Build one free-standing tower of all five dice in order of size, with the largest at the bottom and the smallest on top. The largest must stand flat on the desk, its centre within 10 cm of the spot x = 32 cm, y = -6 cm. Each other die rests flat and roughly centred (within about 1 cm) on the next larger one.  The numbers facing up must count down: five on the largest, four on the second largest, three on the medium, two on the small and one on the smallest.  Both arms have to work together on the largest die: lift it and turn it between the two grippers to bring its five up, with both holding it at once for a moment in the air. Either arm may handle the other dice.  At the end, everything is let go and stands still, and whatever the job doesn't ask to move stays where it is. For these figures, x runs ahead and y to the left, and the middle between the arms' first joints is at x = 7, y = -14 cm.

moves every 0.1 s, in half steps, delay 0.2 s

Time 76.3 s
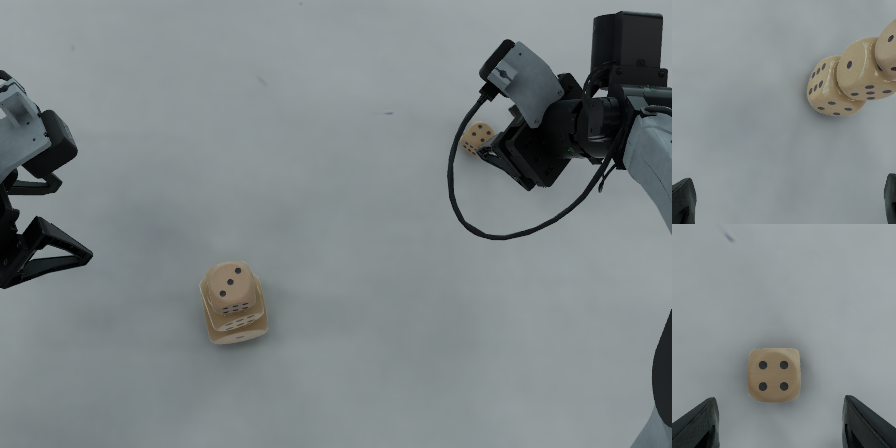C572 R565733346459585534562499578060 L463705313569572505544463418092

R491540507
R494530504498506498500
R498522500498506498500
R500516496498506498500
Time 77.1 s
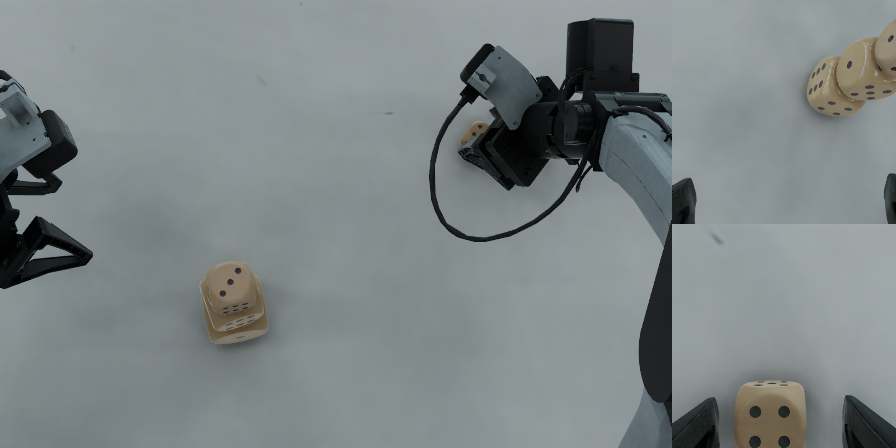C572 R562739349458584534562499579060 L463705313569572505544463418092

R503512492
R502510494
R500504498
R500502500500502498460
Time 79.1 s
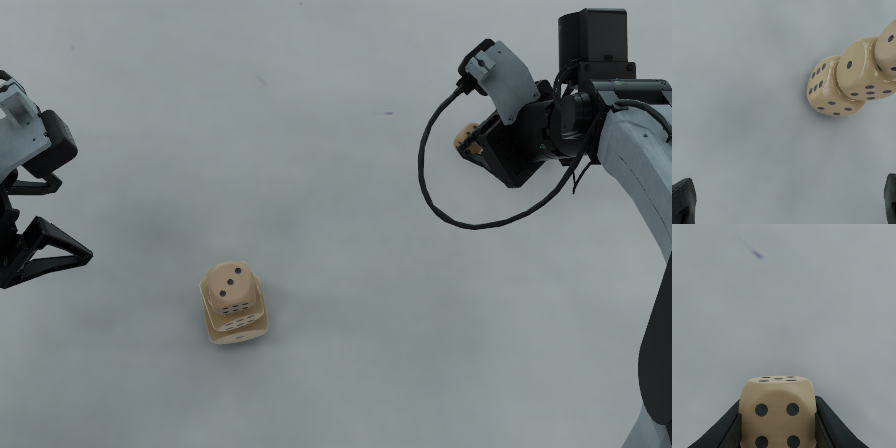C572 R557731342457586526571515569030 L463705313569572505544463418092

R439398455463532531490
R439398455461532531490
R439398455462532529490
R440402453460532527490
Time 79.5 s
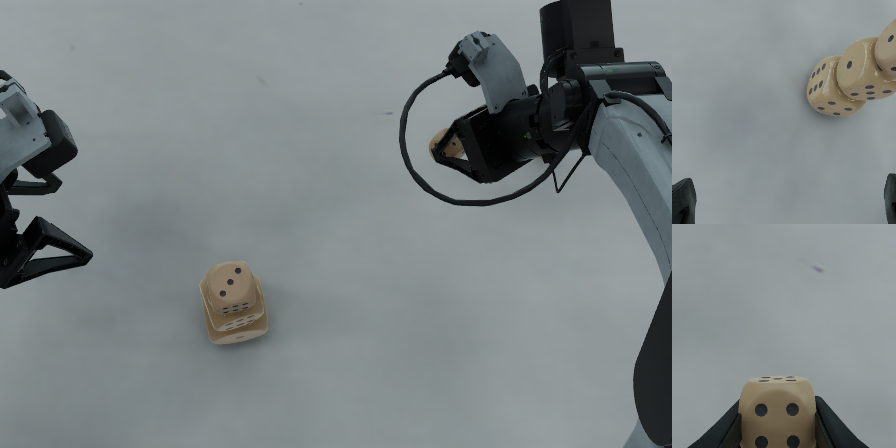C572 R548722337450585517577535553030 L463705313569572505544463418092

R442404451460532527490
R442406451458532525490
R444408451458532523490
R442410453456530521490
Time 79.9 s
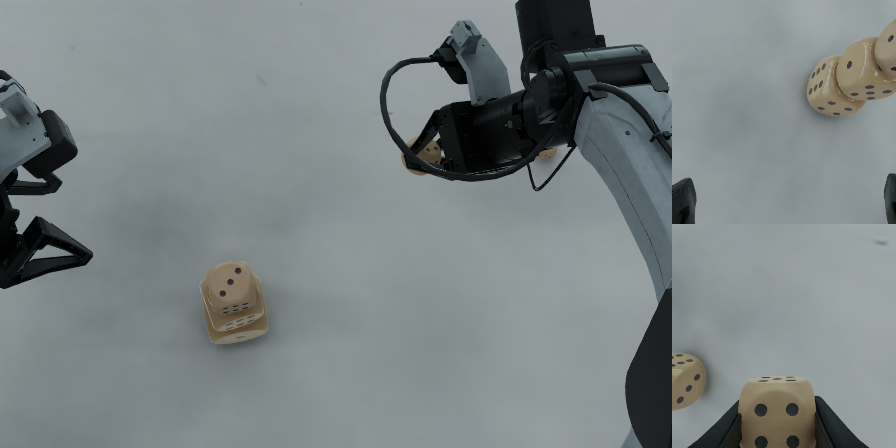C572 R539714331444582507580552531030 L463705313569572505544463418092

R442412453456530519490
R444416451456530519490
R446422451455530516490
R448424452453528514490
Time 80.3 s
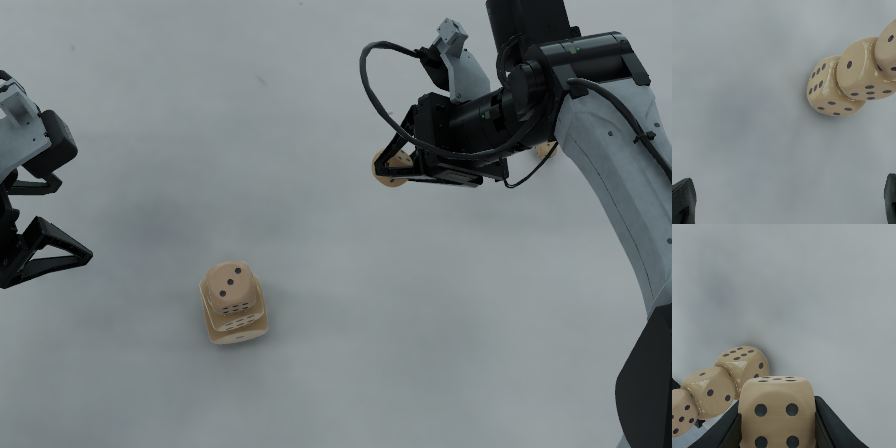C572 R530706325439579497579561506030 L463705313569572505544463418092

R448422454453528512490
R448426454453526512490
R448438452449526510490
R448444452447526508490
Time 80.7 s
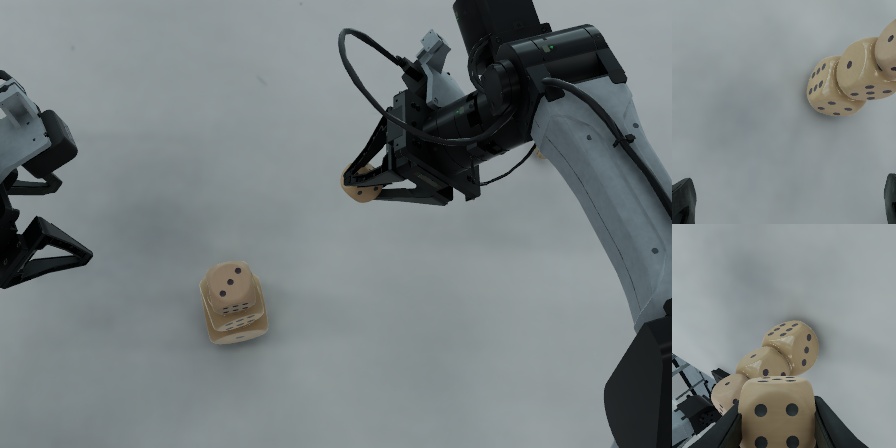C572 R522700320435575488576562480030 L463705313569572505544463418092

R448446454447526506490
R449452456446524504490
R449456458444524501490
R451462458444524499490
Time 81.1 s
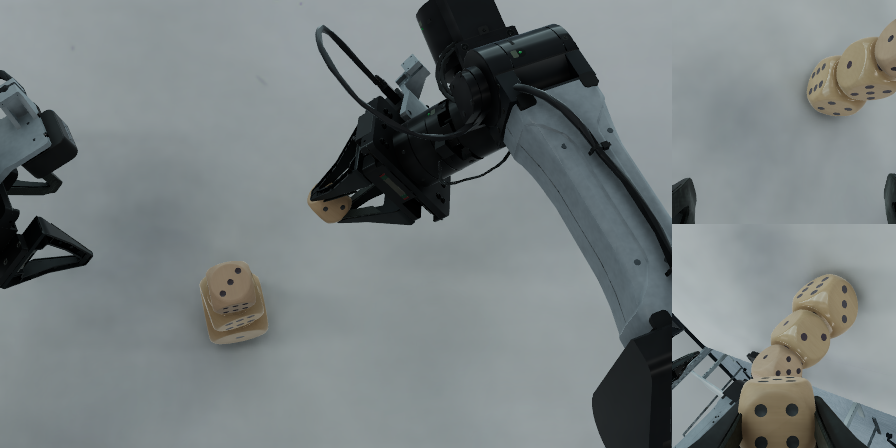C572 R513694314432570478571555457030 L463705313569572505544463418092

R451464458442524497490
R451464456442522495490
R451464458442522495490
R451468458442520493490
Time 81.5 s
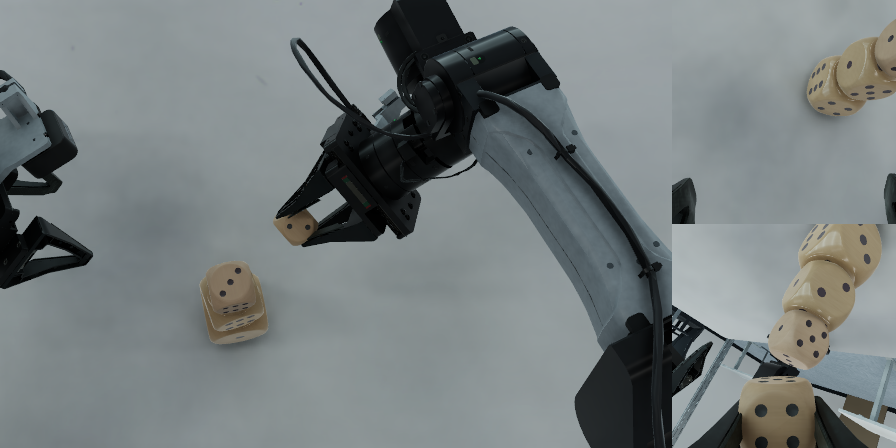C572 R506692309431565468567540437030 L463705313569572505544463418092

R453468458443520491490
R466470471458516495490
R470472473460514495490
R474474476464514495490
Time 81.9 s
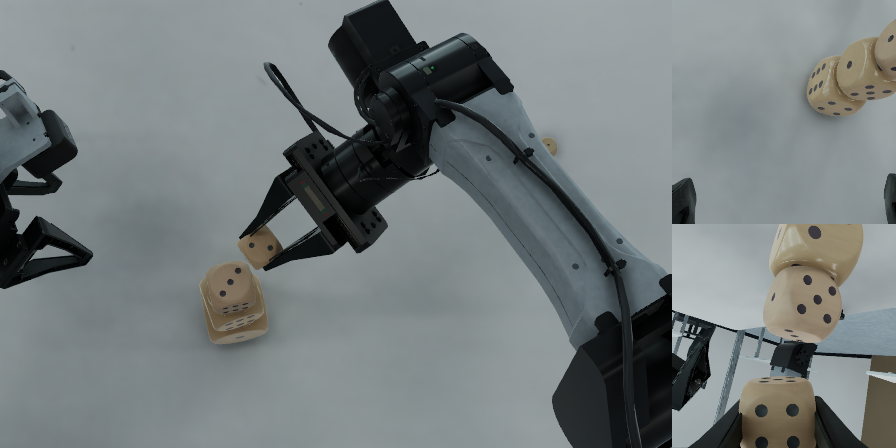C572 R498691304431559458563518424030 L463705313569572505544463418092

R476476480468510497490
R479484482476506500490
R487492489484504503490
R491496493488504503490
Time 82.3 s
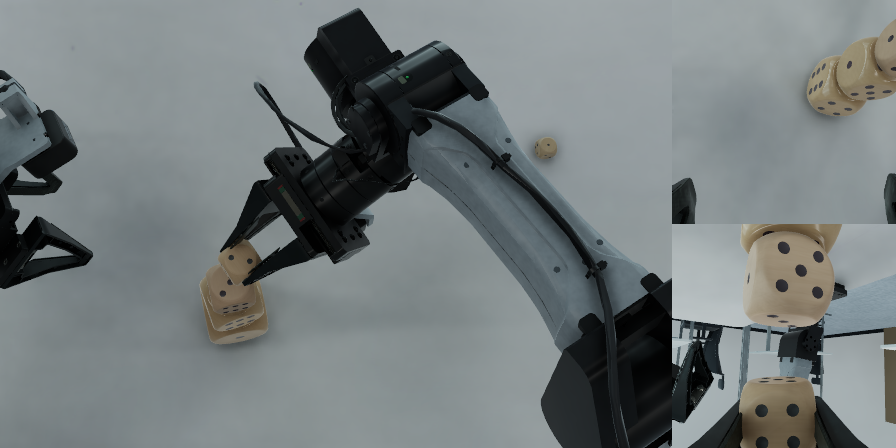C572 R494691302432556453559503419030 L463705313569572505544463418092

R493498493490504503490
R495502492492502503490
R495504492494500504490
R496502494494500504490
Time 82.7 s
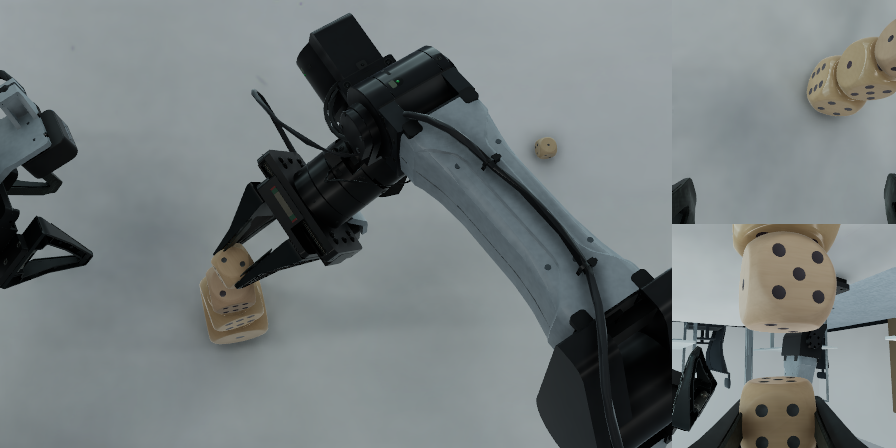C572 R493693302431554452557500418030 L463705313569572505544463418092

R496498494494500504490
R498494494494500504490
R499492492494500504490
R499490492494500504490
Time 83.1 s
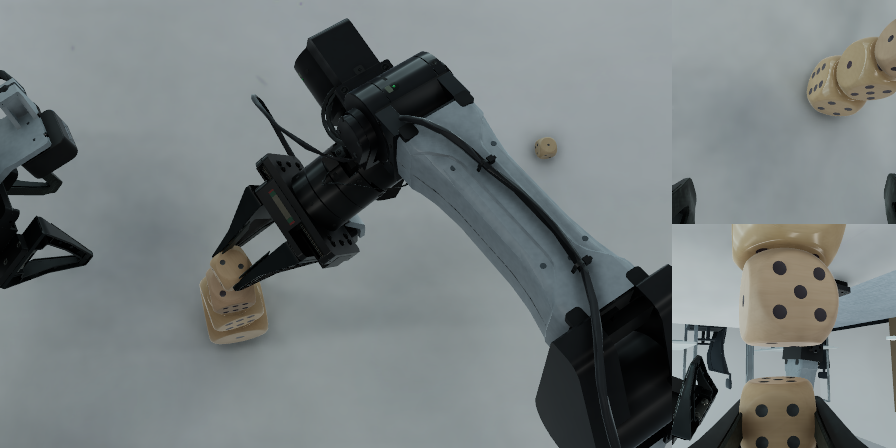C572 R493694302431554452556499417030 L463705313569572505544463418092

R499490492494500504490
R499488492494500504490
R499490492496500504490
R501492492
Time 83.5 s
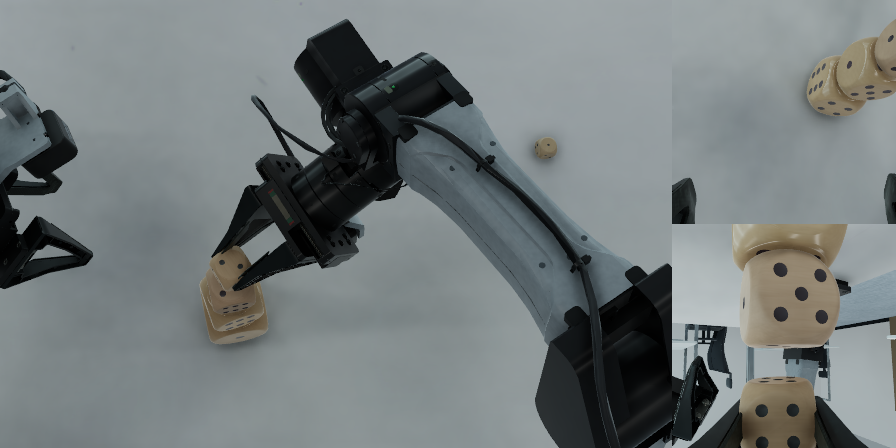C572 R492694302430554452556499417030 L463705313569572505544463418092

R502494494
R502494496
R502494496
R502494498
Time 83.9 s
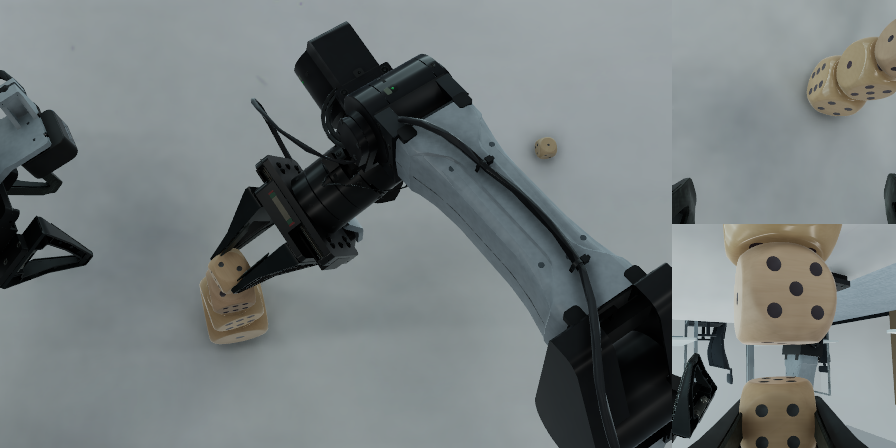C572 R492694301430552451556498417030 L463705313569572505544463418092

R502494498
R500494498
R500494498
R500494500
R500494500
R500494500
R500494500
R500494500
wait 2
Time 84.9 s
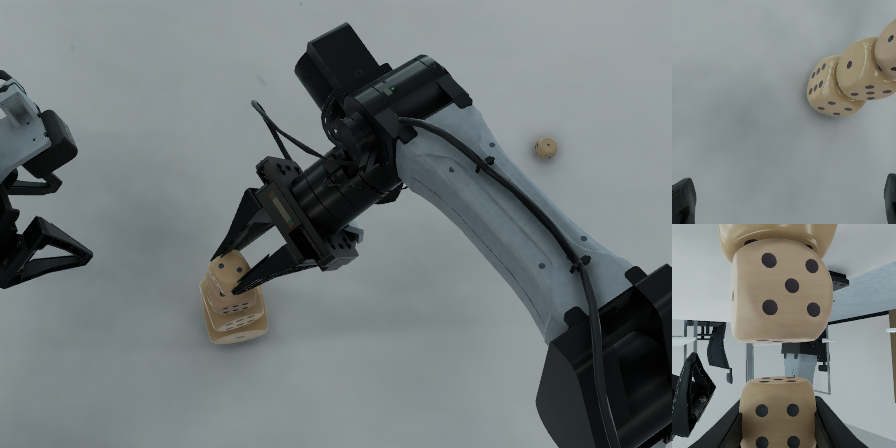C572 R492694301430552451556498417030 L463705313569572505544463418092

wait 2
R500508502
R500512502
R500518502
R498522502
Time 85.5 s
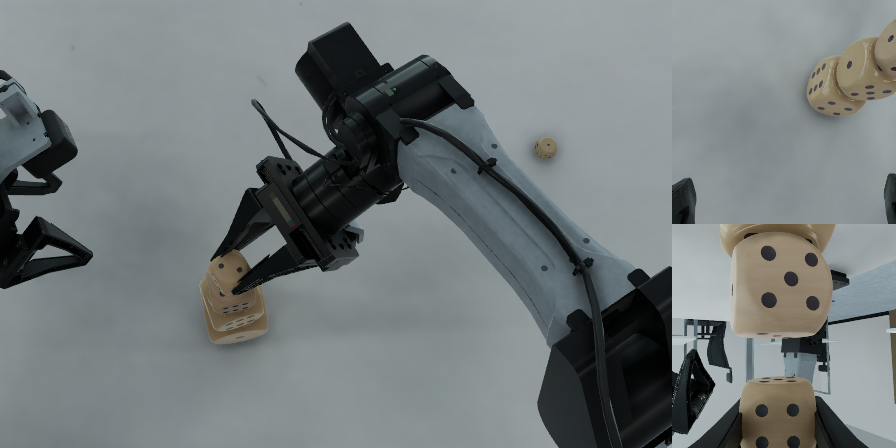C572 R492693301430552451556498417030 L463705313569572505544463418092

R498518502
R498518504
R498518504
R498516504
